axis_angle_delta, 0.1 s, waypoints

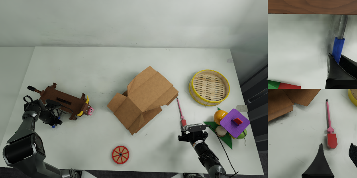R 256 -284 56, 72 14 -68, 17 -98 -1, 49. L 275 443 24, -9 2 -100, -32 -95 1, 13. Camera 62 -21 943, 42 2 -91, 2 -100 -2

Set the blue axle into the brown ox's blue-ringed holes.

right position: 0.3 -0.2 0.6; rotation: -0.40 -0.89 -0.21 1.2; gripper: 4.8
left position: 0.0 0.1 -1.0; rotation: 0.43 -0.17 -0.89 1.0; gripper: 0.0
